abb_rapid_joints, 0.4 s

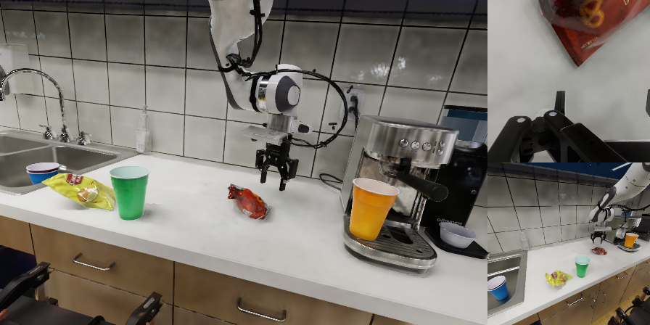R joints -19 48 0 -83 -1 130 11, 672 -243 62, -3 0 -100, 54 84 -1, 71. Camera -29 -272 329, 94 17 -28, 21 -97 10
MoveAbsJ [-19.5,48.5,-0.3,-83.1,-0.7,129.6,11.5], vmax, fine, tool0;
g_MoveTo 70.5;

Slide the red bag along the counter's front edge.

MoveAbsJ [-19.3,49.0,-0.1,-88.8,-0.6,137.4,11.7], vmax, fine, tool0;
g_MoveTo 70.1;
